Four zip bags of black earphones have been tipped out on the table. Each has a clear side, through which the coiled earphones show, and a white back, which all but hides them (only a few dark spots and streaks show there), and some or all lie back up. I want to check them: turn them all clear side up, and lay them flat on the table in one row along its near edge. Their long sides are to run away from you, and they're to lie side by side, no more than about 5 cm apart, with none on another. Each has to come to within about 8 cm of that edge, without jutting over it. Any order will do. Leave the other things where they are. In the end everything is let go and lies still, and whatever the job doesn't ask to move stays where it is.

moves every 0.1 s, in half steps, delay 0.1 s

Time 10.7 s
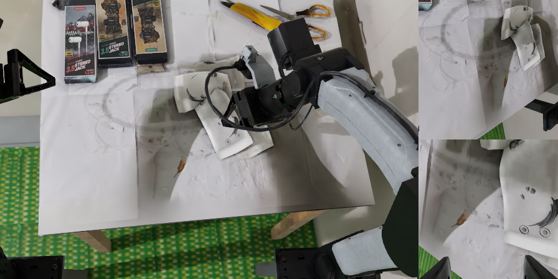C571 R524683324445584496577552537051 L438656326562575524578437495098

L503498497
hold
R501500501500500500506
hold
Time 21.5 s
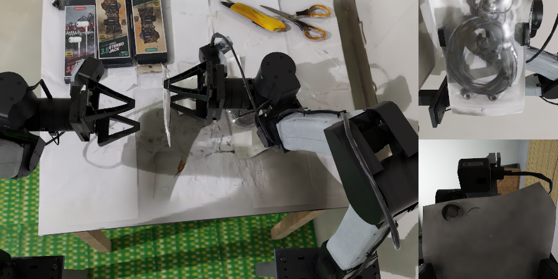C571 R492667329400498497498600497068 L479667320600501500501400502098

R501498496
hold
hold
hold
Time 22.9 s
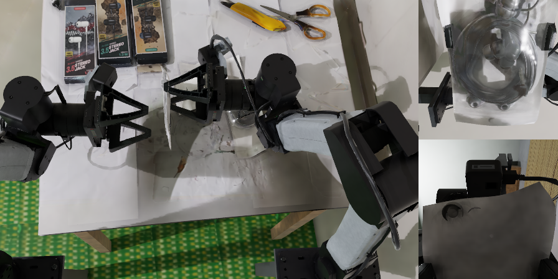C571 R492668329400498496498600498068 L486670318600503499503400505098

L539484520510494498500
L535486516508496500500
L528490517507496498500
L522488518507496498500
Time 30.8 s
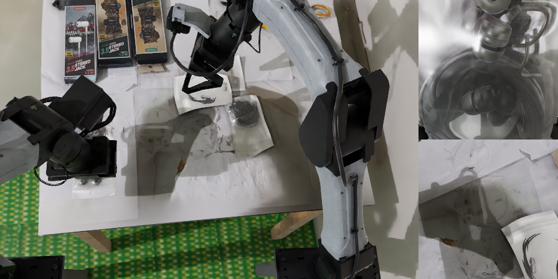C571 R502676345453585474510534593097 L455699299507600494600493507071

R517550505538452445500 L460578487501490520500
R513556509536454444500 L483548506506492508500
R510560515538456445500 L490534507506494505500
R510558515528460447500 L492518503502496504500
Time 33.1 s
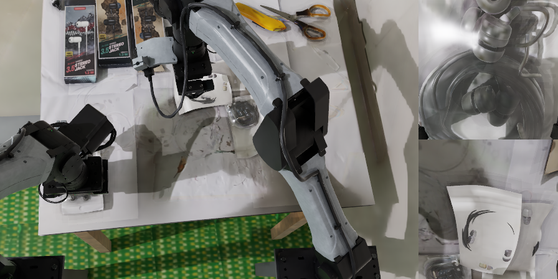C571 R501687349502600496479504598097 L450711297498600495599502510071

R499496501
hold
hold
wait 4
L503500503500500500518
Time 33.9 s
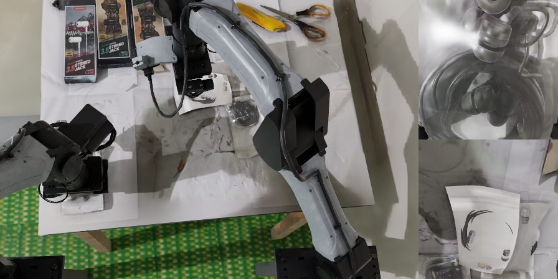C571 R501687349502600496479504598097 L449711297498600495599502510071

L503500503500500500518
L501500501500500500511
hold
hold
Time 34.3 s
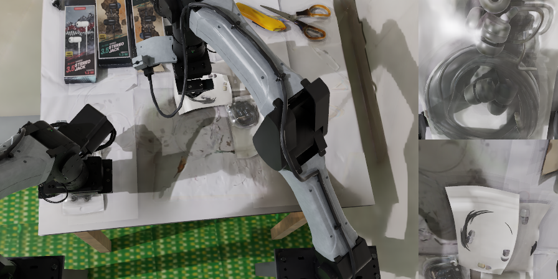C571 R500687349502600497479504598097 L449711297498600495599502510088

hold
R515508498506500503500 L503478503
R531518496513500504500 L501456501
R538524500521500506500 L502428504
R529516524536500514500 L499412501
R516510539539498514500 L493424496
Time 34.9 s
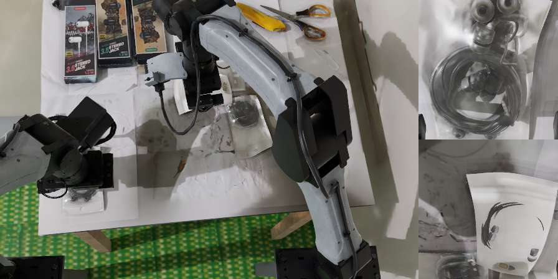C571 R508692343503600498479503598097 L452702300500600498599500510088

R514528543537498513500 L486428498494500495500
R517544543536498511500 L483428501494502486500
R517542535530498509500 L489438503494504483500
R510538539523498508500 L500442508496510472500
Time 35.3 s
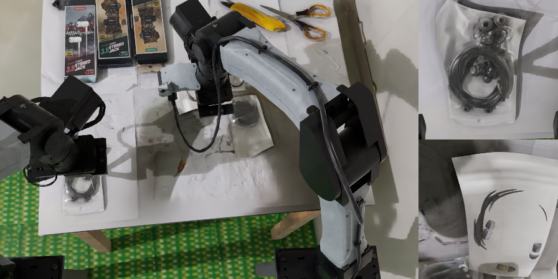C571 R513700343500600509480491598097 L449691303505600500599495513088

R499530545520496508500 L506448511496512463500
R497528538516496507500 L508450521496514455500
R501534528510496504500 L515446528501516449500
R502530521507496501500 L521452530504518449500
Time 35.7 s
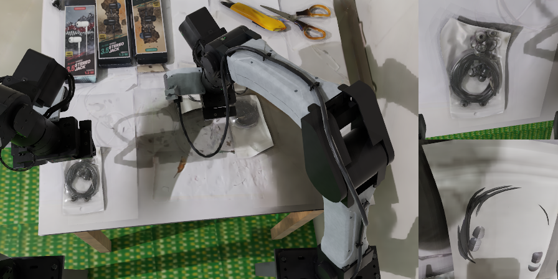C571 R513704347496599516480483597097 L447684308522598499597479513088

R501526517 L524462527503518453500
R502526513 L524468525500516459500
R503526508 L525478518499514469500
R506526505 L523484513499512475500
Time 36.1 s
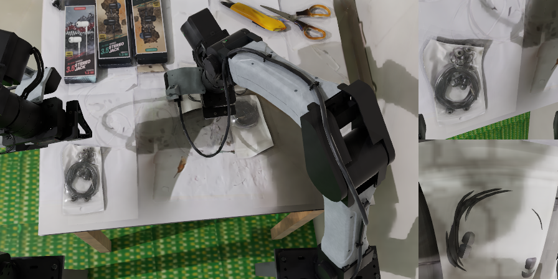C571 R513704349494598519480480596097 L448679314538592500592462509088

R506526503 L520486511499512477500
R507526501 L516488515499510480500
R507526501497498494500 L515488516501508482500
R508524500496500496500 L516488515499506483500
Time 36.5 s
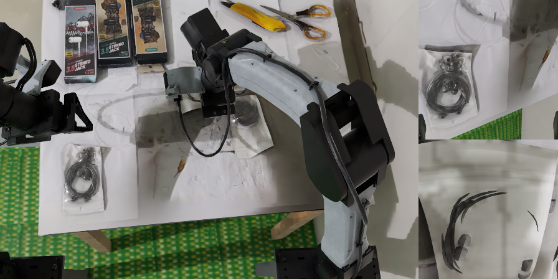C571 R513705349494598519479480596097 L449678316544590499589456507088

R507518498 L515488516499506483500
R503508500 L515490514499506483500
R500500500500500500495 L514492508500506486500
R499498501500500500495 L514494502500506489500
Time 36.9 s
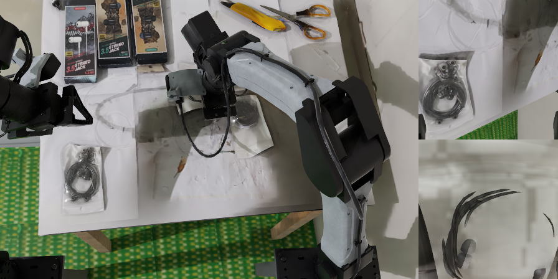C571 R514708349496598517479482596095 L449677318548588499588452506088

R499498501500500500493 L513494501498504490500
R499498501500500500493 L513494501500504492500
R499498501500500500493 L513496501500504492500
R499498501501500501493 L510496501498502493500
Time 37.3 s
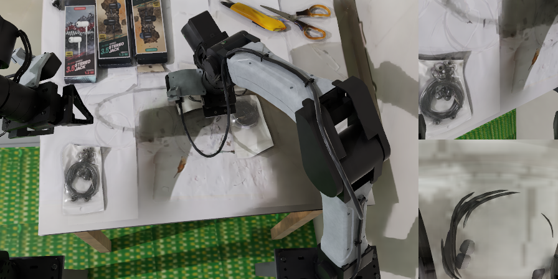C571 R514708349496598518479482596085 L450677318549587499587451505088

R499498501501500501493 L507498501
R499498501500500500493
R499498501500500500493
R499498501500500500493
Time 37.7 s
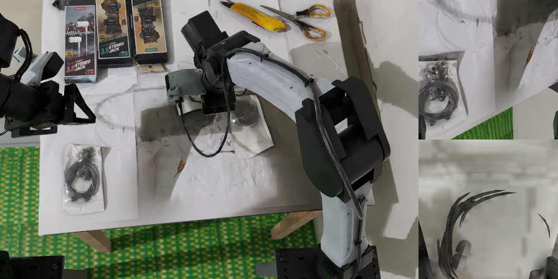C571 R514708349496598518479482596075 L451677318552586498586449505088

R499498501500500500493
R499498501500500500493
R499498501500500500493
R499498501500500500495
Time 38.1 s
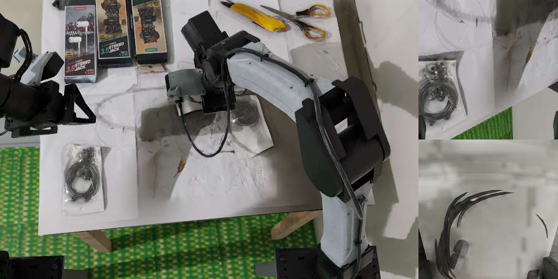C571 R514708349496598518479482596073 L451677318552586498586448505088

R499498501500500500506
hold
hold
hold
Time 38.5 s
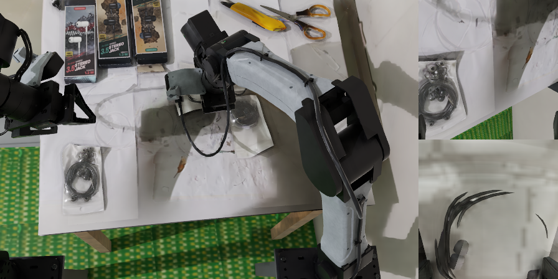C571 R513707350496598518479482596073 L451677318552586498586448505088

hold
R500474497 L506498503501500496508
R498450496 L514494508501500490508
R494424489488510510500 L523490511501500484505
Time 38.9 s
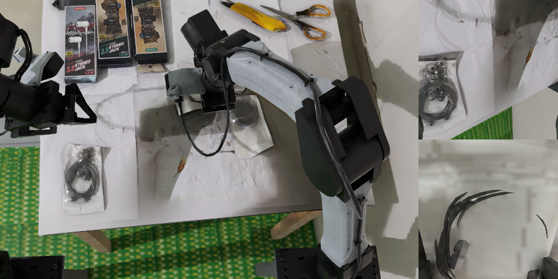C571 R513706350496598517479482596073 L451676318552585498585448505095

R489402482477520519500 L529488516502500477500
R486402471463530531500 L533486520502500472500
R487416458450538539500 L536484523503500467500
R490438444439542542500 L538482524504500463500
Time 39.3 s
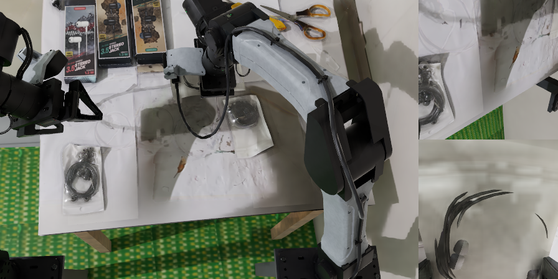C571 R511691352486599510491489599073 L455675320561579497579439505096

R484452435435542543500 L539482523506500462500
R476462434431542545500 L537482518504500460500
R471464435431542545500 L537488516501500460500
R465460440431544548500 L536492511500500459500
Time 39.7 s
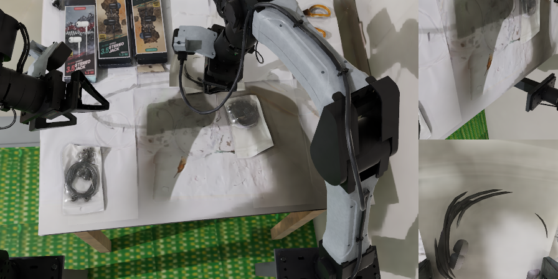C571 R511685347467594488510516598073 L459672323573568499568427503096

R463456443434544548500 L536492511500500459500
R460454446434544550500 L533490512500500459500
R460454446434544550500 L534488513501500458500
R461456445434544550500 L533488512501500458500
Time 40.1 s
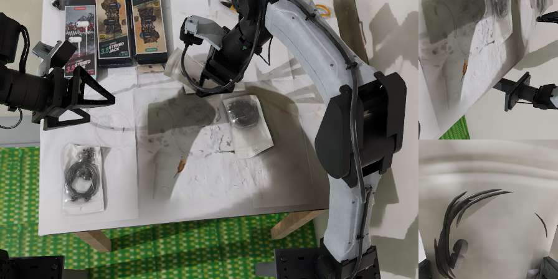C571 R508681341446579473524546586073 L464672324584554499554416503096

R461448448437546550500 L533486512501500458500
R457434455444546554500 L534484513501500458500
R456420462450546557500 L534482513504500457500
R455416466451546558500 L536482511504502457500
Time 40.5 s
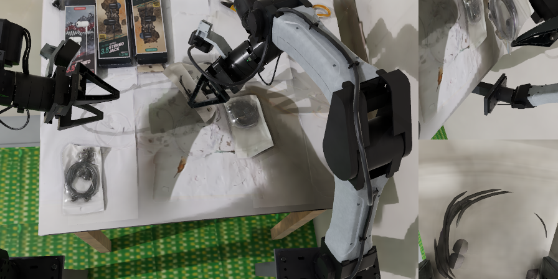C571 R505681333426558465531574560073 L467671326592539501539408505096

R455418469451546558500 L534480513504502457500
R455422469451546558500 L539476514506504459500
R455420472453544560500 L540476513506504459500
R451416473454542561500 L540474513509504461500
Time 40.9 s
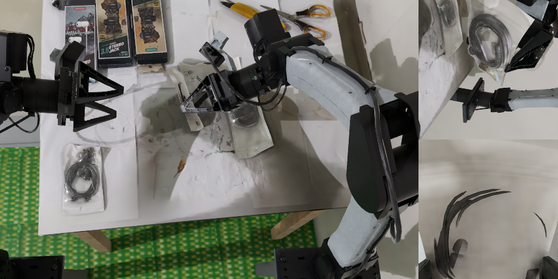C571 R502679326410535476528592528073 L472671328597522502522403507096

R444410469457540564500 L539470511510504463500
R445414454458538562500 L537464510513504468500
R447410437457538561500 L537464504515504470500
R458404439467530556500 L527464498513504477500
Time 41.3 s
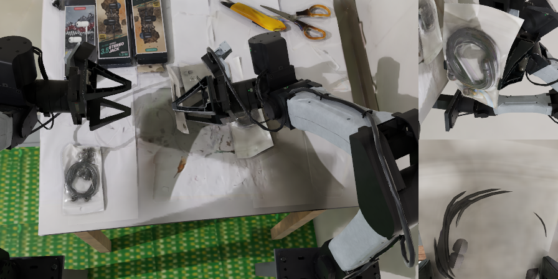C571 R497679325403521485520598509073 L477672330600509503509401509096

R468402449478526550500 L517466494514504483500
R480400462489522544500 L508468491514502488500
R491406475497516538500 L504476490512502492500
R497416489507510531500 L505488488508502497500
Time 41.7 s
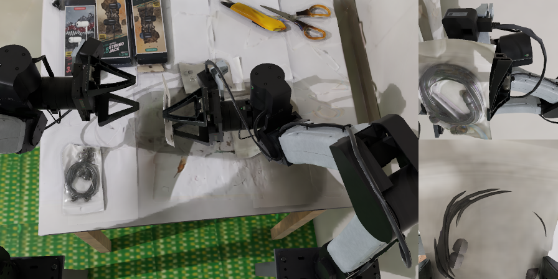C571 R493676319401508493508599493073 L478668331600503502503400505096

R500430497512506522500 L504498487
R503448494513502515500 L504500487
R503462491512502511500 L504498490
R503466491510500510500 L501496496
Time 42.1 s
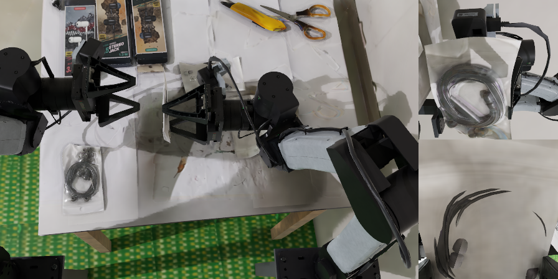C571 R492671320400502495502600494073 L479668330600502501502400504096

R503470491512500508500 L501496499
R501478493509500505500
R500488494506500503500
R500498497
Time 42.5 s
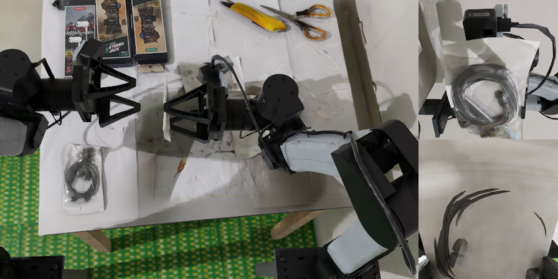C571 R493667319400498495498600498073 L479668330600502501502400503096

hold
R500504500
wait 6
L521498501
L541496503503498500500
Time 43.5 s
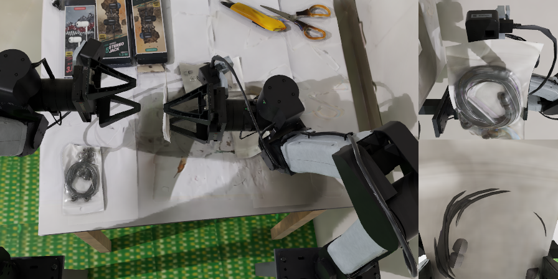C571 R493667319400499496499600498073 L480668329600502501502400503096

L537496504
L534496513504494498500
L532496522504492498500
L536494523504492498500
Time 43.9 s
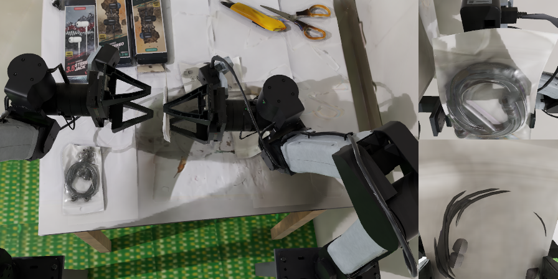C571 R493667319400499496499600498073 L486668327600502499502400502096

L532496522504494498500
L525498523504494498500
L519500523501494499500
L519500523
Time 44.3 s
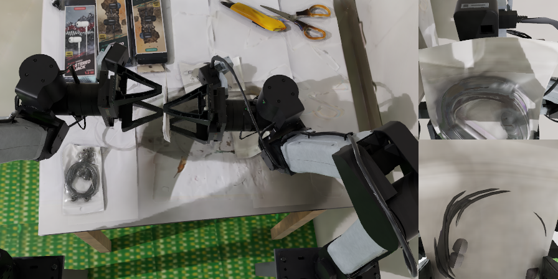C571 R493667319400499496499600498073 L490667327600502500502400501096

L521498522
L522498520
L520498519
L515500519
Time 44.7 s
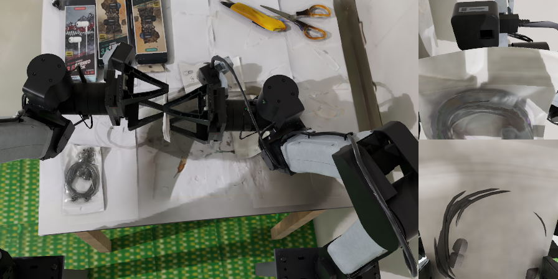C571 R493667319400499496499600498073 L493667328600502499502400501096

L509500519
L505502521
L505502518
L505502518
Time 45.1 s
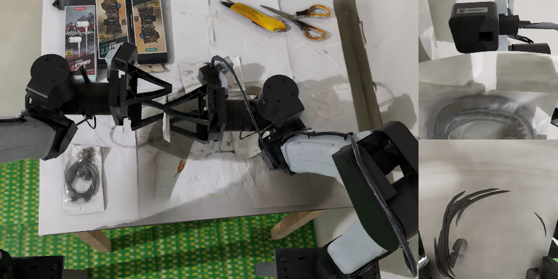C571 R493667319400499496499600498073 L494667328600502500502400501096

L505500518500496500495
L503500514500496500495
L502498507500498500493
L500502503500500500493
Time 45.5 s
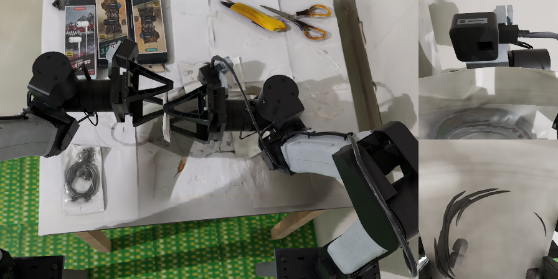C571 R493667319400499496499600498073 L494667330600502502502400500090

L501502501500500500493
L500502500500500500493
L500498500500500500493
L500498500500500500493
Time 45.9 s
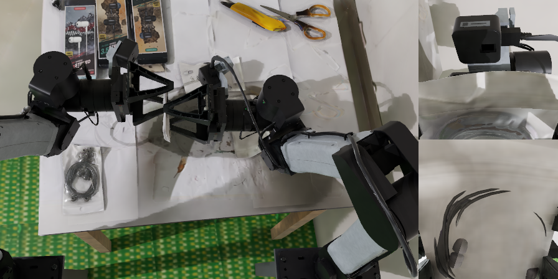C571 R493667319400499496499600498073 L494668330600502502502400501079

L500498500500500500493
L500498500500500500493
L499500499500500500493
L499500499500500500493
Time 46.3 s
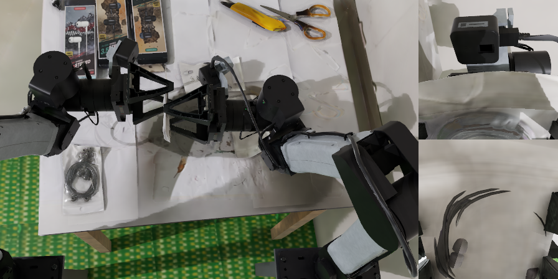C571 R493667319400499496499600498073 L495667330600502502502400500073

L499500499500500500495
L499500499500500500495
L499500499500500500506
hold
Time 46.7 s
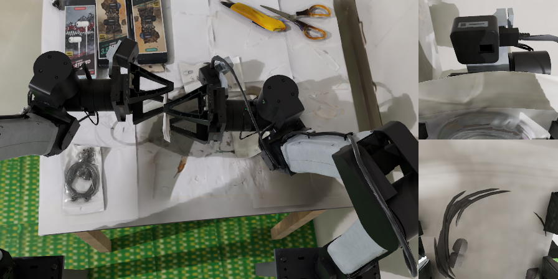C571 R493667319400499496499600498073 L495667330600502502502400500073

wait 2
R500498500501500501525
R500498500501500501525
R500500500500500500516
hold
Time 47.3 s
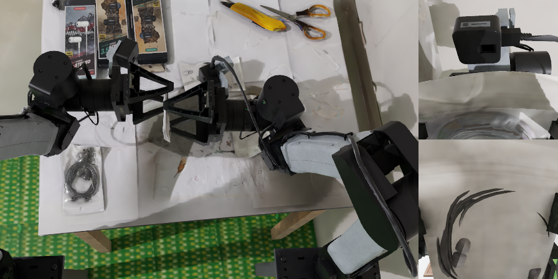C571 R493667319400498496498600499097 L495667330600502502502400500073

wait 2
R534502504 L476504491500500508500
R567502508498500496500 L450506483498500517500
R590508512503496473500 L438516470497500538500
R594514514505492450500 L436526460496500557500
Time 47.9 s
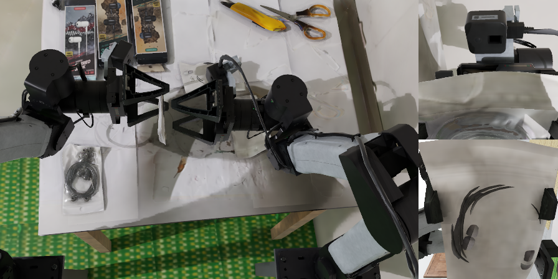C571 R500666321400501499501600500097 L489667330600509505509400501073

R579524506505486433500 L453548448491504571500
R578548502500484418500 L458570445486502583500
R588568497492486403500 L460584438482500593500
R602568496495488391500 L458586434482500598500
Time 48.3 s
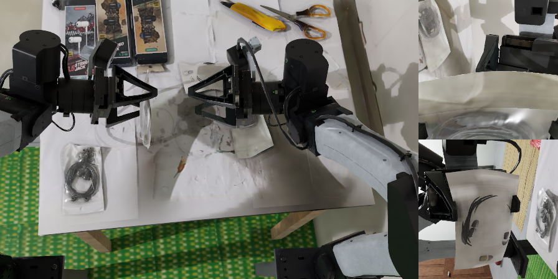C571 R506665326402519498519598508097 L484670326593536506536407503073

R607566493499486381500 L461580431484502600500
R613572488497484371500 L458578439485500595500
R615584482492482367500 L456576448485498593500
R617592477490482367500 L456570456488496590500
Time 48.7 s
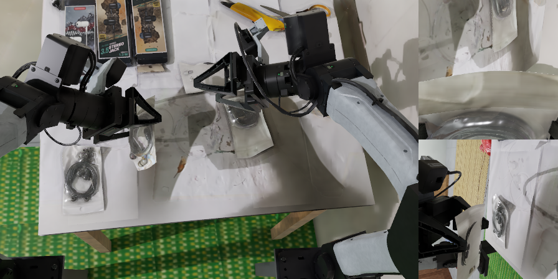C571 R513666333416555503555582515097 L482679317568573502573432506073

R611592478487484376500 L459570465489496591500
R600590475486488389500 L458574469489494591500
R593584491488492399500 L457580470488490592500
R589572510494494404500 L454580470489488591500
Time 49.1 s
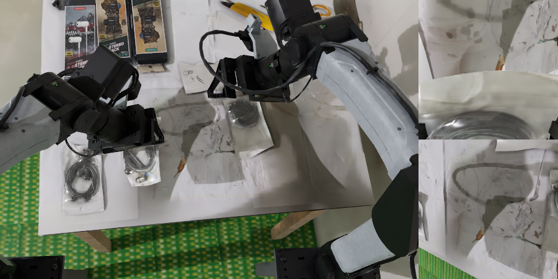C571 R524676333456590499588543520097 L481689313535594499594466505073

R583564520497496415500 L455592472491488577500
R576560524497498427500 L455600475495490561500
R560544512495500446500 L458590483497490541500
R544526503493500466500 L464580486498492526500
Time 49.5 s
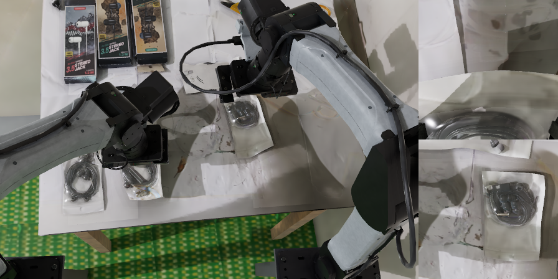C571 R531684338488599502597511523097 L478703309505600496600495508073

R530512495492500479500 L474560492499494516500
R521508492491500486500 L484544496499496510500
R517508491491500489500 L489528498497498509500
R514510488490500490500 L488520495497498509500
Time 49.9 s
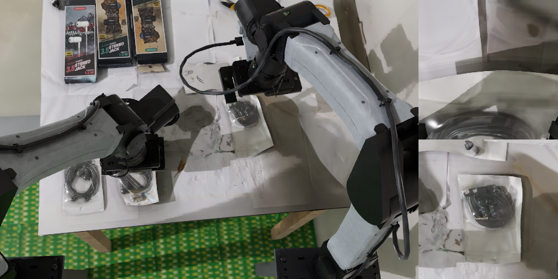C571 R533684338494600503597505523097 L477709309503600497599497510073

R512510490491500492500 L484516491496498510500
R508508491493500496500 L483514489495498512500
R504504496 L480514487495498512500
L480514487495500512500
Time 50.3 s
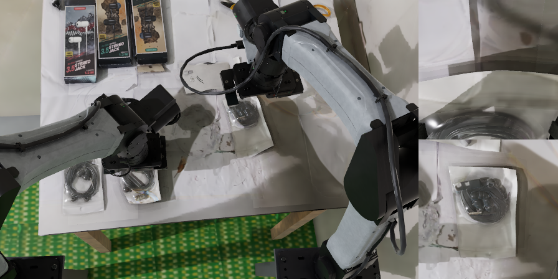C571 R535685337497600499597503523097 L477710310503600498599497511073

L481512485493500510500
L485508486495500509500
L490504490496500507500
L493502493
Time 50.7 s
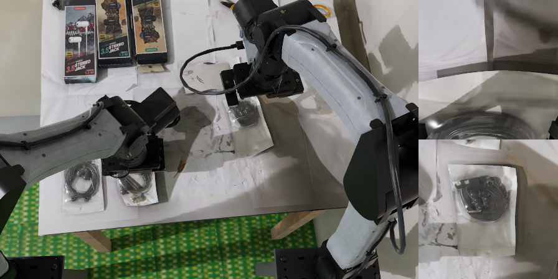C571 R535685337497600498597503523097 L475711308499600496599501511073

L497500497
hold
hold
hold
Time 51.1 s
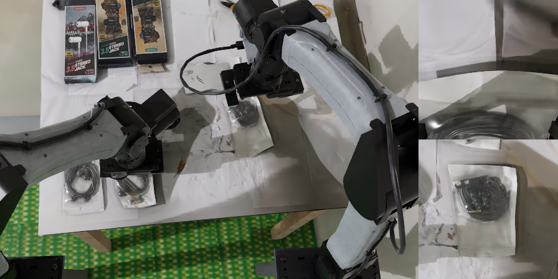C571 R535685337498600498597503523097 L475711307498600495599503511073

hold
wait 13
L500500500500500500517
L500500500500500500517
L500500500500500500511
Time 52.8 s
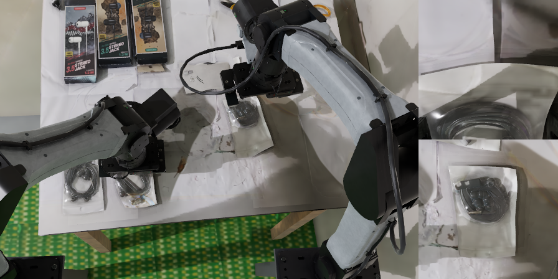C571 R535685337497600499597503523097 L475711308498600496599502511089

hold
hold
hold
R499530501 L500478500
R494560503500502497500 L500456500
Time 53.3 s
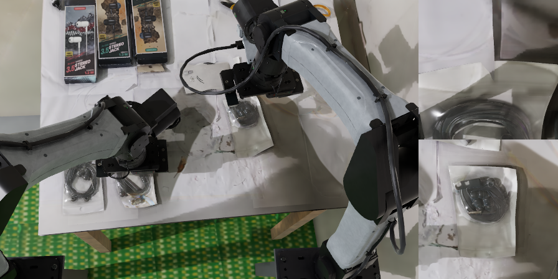C571 R534686338497600499597503523097 L475711308498600495599503511089

R496588502 L496432502
R497600503 L492416500
R495590506 L486410498
R492570509 L476404502504502498500
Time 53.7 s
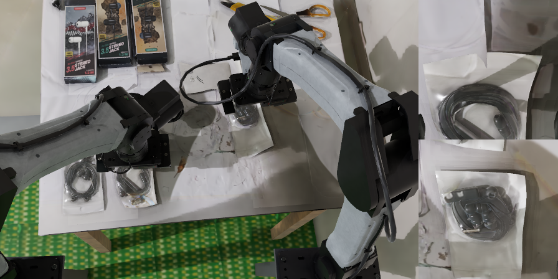C571 R535700337499600496597502523097 L476702309498600496599502511089

R492554509504502501500 L468404505508504500500
R493546507 L459406509510506501500
R496538502 L450412519514506502500
R498530496 L447424525517508502500
